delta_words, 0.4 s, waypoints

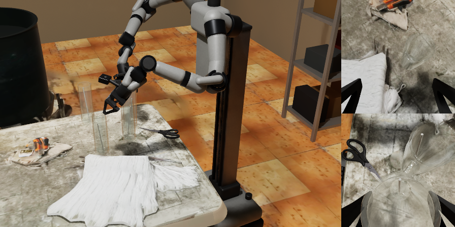R -194 905 1786, 24 84 -48, -89 0 -46, 68. L -252 847 1534, -62 77 15, 24 0 97, 89. Base. Camera 1120, 0 50 87, 100 0 0

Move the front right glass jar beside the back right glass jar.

R left 142 up 11 near 6 cw 9 close 13 L away 1 tipaway 0 open 1
